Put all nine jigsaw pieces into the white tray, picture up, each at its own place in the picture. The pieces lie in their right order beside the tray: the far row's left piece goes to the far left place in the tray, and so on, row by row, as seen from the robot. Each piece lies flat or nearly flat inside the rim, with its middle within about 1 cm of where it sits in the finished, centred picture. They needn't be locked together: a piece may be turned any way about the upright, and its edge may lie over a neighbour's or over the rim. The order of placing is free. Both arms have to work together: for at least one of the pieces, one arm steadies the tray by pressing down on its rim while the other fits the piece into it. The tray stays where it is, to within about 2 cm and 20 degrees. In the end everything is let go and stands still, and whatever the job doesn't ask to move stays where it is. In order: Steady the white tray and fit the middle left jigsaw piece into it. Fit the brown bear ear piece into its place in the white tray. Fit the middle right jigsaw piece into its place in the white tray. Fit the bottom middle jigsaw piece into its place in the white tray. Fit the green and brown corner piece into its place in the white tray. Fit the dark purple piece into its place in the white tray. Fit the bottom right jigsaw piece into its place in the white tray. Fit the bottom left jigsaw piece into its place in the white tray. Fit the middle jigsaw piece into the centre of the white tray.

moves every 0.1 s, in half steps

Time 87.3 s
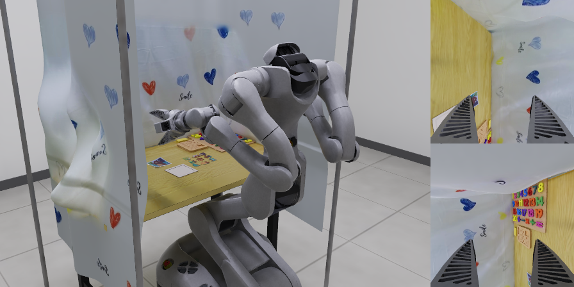C520 R536640757441537571522593470119e606642620 L441640675440536571475407526119e550645565

R492508494501498498460 L505504510500504503460
R485514487504494495460 L509508521498508506460
R480522483504492493460e557500504 L512514526496512507460e455500454
R480524483504492493460e570502510 L512510526496512507460e443498444
R482524484504492493460 L515512526496512507466
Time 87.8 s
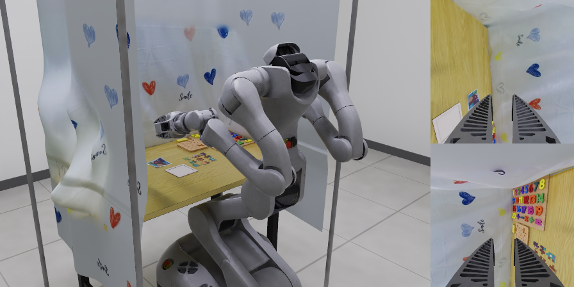C520 R532643754439537570527593474034e614642621 L442642680443535575482406529036e544645558

R482524484504494493460 L515510529498512509490
R488516490501496496474e542498509 L510510519499508504500e469496474
R488516487501494496500e549500513 L510510516497508503500e464498475
R483518483504494495500 L512510523498510506500
R482522484505494494500 L512510526498512509500
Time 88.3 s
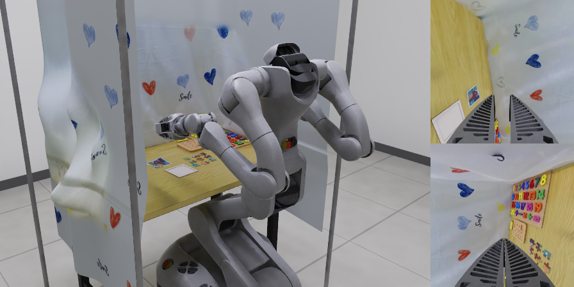C520 R528646752437537568532592479000e621641622 L445644686448533579489406532031e537645554

R483524486504494493500 L512510526498512509500
R480522483504492493500 L512510526496512507500
R480520483502492494500e517498504 L509508523496510507500
R481520482502492494500 L509508523498510509500
R482520484505492494500 L511510525498512509500
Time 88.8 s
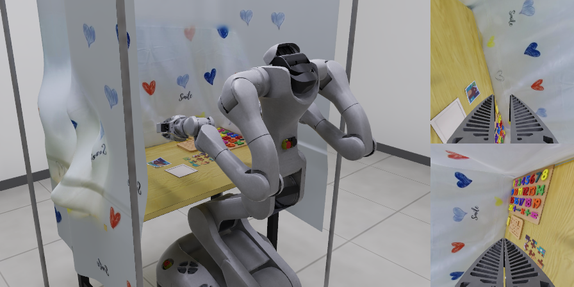C520 R524651748435539566538591484000e624641623 L447647691453531583498406535031e531646553

R482520484505494494500 L511514525497514510500
R480522480504492493500 L512510526497514510500
R479522482502492494500 L514510527496512507500
R483516486503494497500 L509506521498508506500
R482512487504494495500 L509506521499510507500
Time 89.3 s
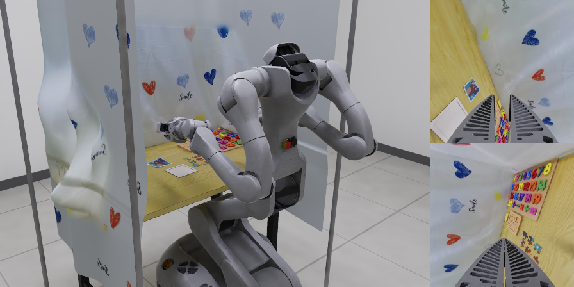C520 R519655745434539564543590489000e626641623 L450649697459530586508407537031e525646552

R482518484505492494500 L512510523498514509500
R480520483505492494500 L511514525497514510500
R479520482505492494500 L512510526497514510500
R477518483502492494500 L509510523497512510500
R477516483502492494500 L509510523497514510500
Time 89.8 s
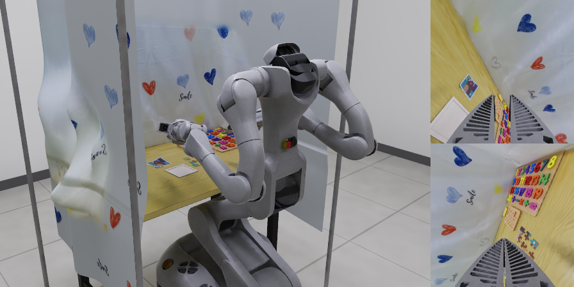C520 R515660741432541561548588494000e627641624 L452652703467530590520409537031e517647553

R479518485505492494500 L511514525497514510500
R479520485505492494500 L509512526497514510500
R477518483505492494500 L509512526497516510500
R480512486504494495500 L509510521498512509500
R480514486504494495500 L509510521497512510500
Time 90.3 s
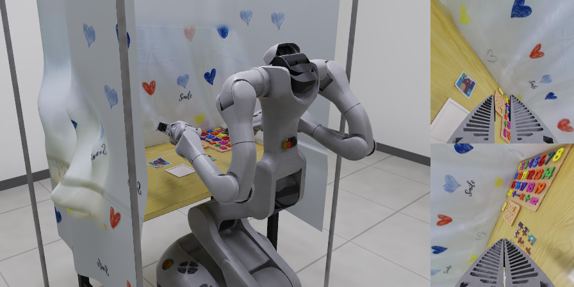C520 R511664738431542559552585500000e627642625 L454656708475530592531412537031e508647554

R479516485504492495500 L510512522495516512500
R477518483505492494500 L511514525495516512500
R477516483505492494500 L508514525497516510500
R483510489503494497500 L509508518498512509500
R483510489504494495500 L507508516498512509500
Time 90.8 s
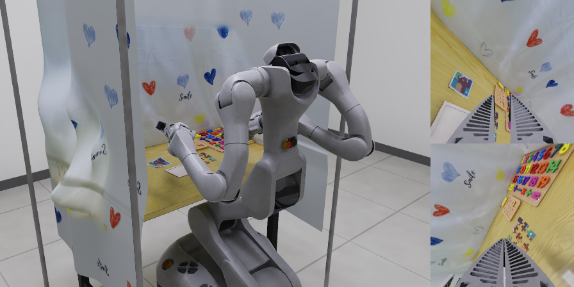C520 R507668735430543557556583505000e627643627 L456658714484530594543416534031e499646556

R479516485505492494500 L510514522497514510500
R477518483505492494500 L509518523494516513500
R479516485504494495500 L509514523495516512500
R479516485504492495500 L508514522497518513500
R479516485505492494500 L508516522496518515500
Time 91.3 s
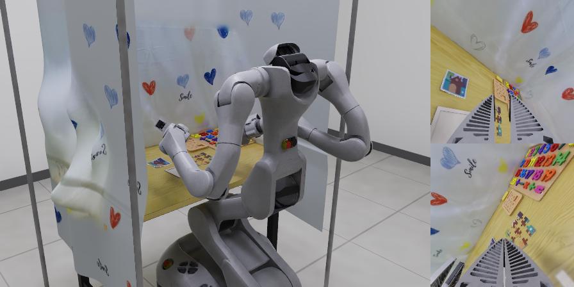C520 R502673732429545554559580511000e627645629 L458662719494532594555422530031e489645560

R477516483505492494500 L508518522496518515500
R482514487504494495500 L506512518495514512500
R482516487504494495500 L503514518495516512500
R480516483504492495500 L506516521496520515500
R477518483505492494500 L505518522494520516500
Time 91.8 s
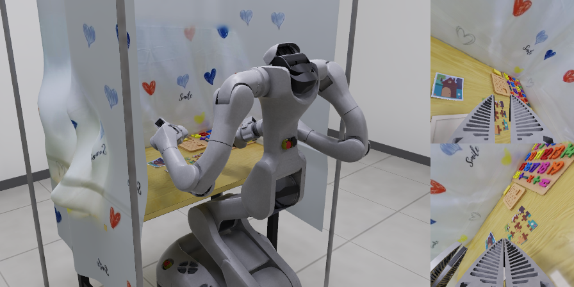C520 R498677728428546552562577517000e626646631 L461666724505536593568430523031e478641565

R483512489504494495500 L503510515497512510500
R485512490503494497500 L501510514497514510500
R483516486504492495500 L506518518496520515500
R480516483505492494500 L500516518494520516500
R477516483505492494500 L500514518493522518500
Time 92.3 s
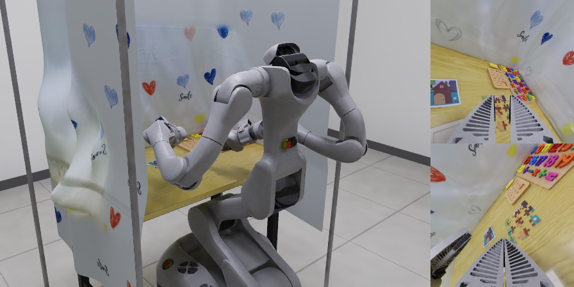C520 R494680725427547550564574523000e626647633 L463670729516540590578439514031e468637571

R479518485505492494500 L500516521494524519500
R483518489505494494500 L496512517496520517500
R482518487504494495500 L494512516496520517500
R480518483505492494500 L499518517494524519500
R485512487504494495500 L493510515496518515500
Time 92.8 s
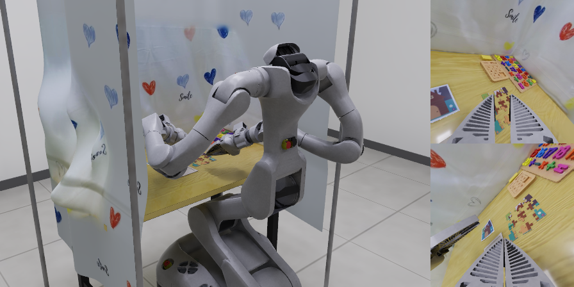C520 R490684722427549548566570529000e624649635 L464675733528547584587451499031e457629581

R483514489504494495500 L490508515496518517500
R480518486505494494500 L497518516493526520500
R486514488504494495500 L492506512496518515500
R488512490502494494500 L486500514497518516500
R483516489502494494500 L498518514493526520500
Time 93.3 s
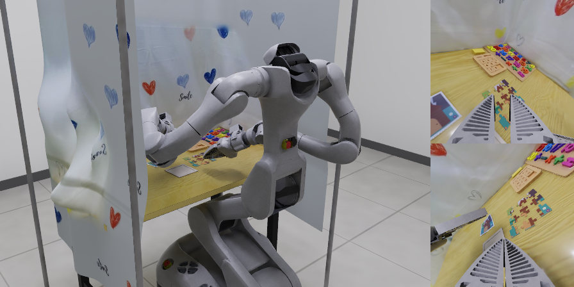C520 R486688719427551546567566534000e623650637 L466681736537556574591463483031e449621591

R486510491 L490500515498516514500
R488510492503496497500 L486492517501516514500
R486514488504494495500 L494512510496522517500
R488512490504496495500 L490502512497516516500
R489510491504496495500 L490496515498516514500
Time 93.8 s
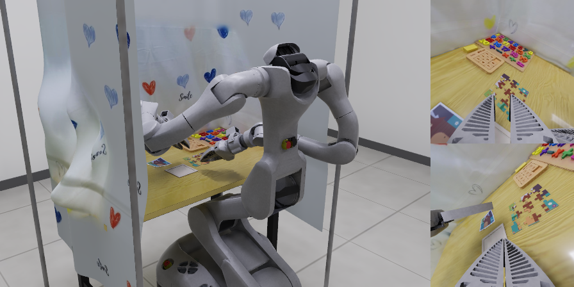C520 R483691717427552545568563537000e621651639 L465683738541564565591474469031e445614601

R489510491503496497500 L498506512498520514500
R488512492503496497500 L494500513498520514500
R491508492 L494496510499512510500
R491506492503496497500 L494496510501510508500
R491508492503496497500 L499506504497514510500
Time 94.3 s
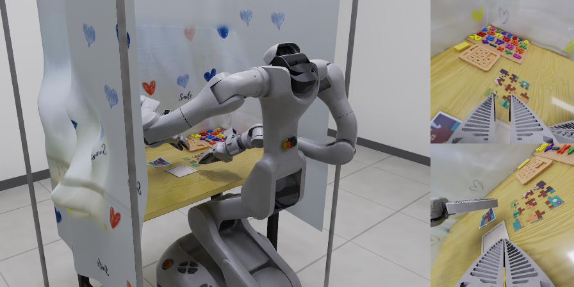C520 R481693716427552544568561540000e620652640 L465686739543570558588481457031e443609609

R491508492503496497500 L499504507497514510500
R492508494 L497496510499512510500
R494508495503496497500 L496498507501510508500
R495504496 L498502506499512510500
R497502497 L499506504498516512500
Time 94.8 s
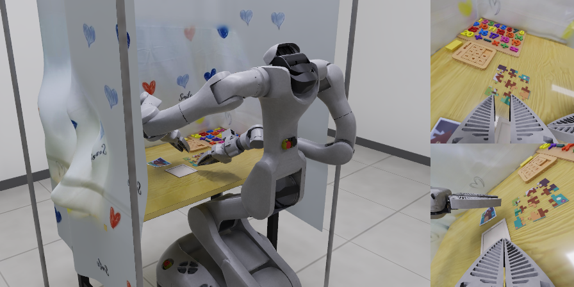C520 R480694715427553543568560542000e619653641 L465687739543575551584487448031e443605615

L499504507497518513500
L498502509498516512500
L498500509498516512500
L498504506497518513500
L499502507497520516500
